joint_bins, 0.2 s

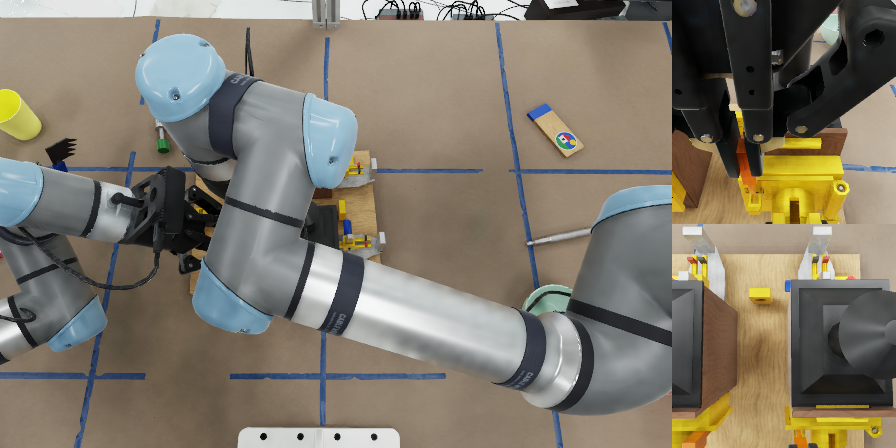R joints 29 -22 77 -108 109 155, 440 103 181, 0 -4 -100, -100 -5 0, 10. L joints -36 -110 -91 -162 -122 -3, 407 137 132, 4 -71 -70, -100 -7 1, 32. Camera 187 -18 796, 35 -1 -94, 0 -100 1

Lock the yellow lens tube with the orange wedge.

128 128 128 129 128 128 1 128 128 128 128 128 128 0
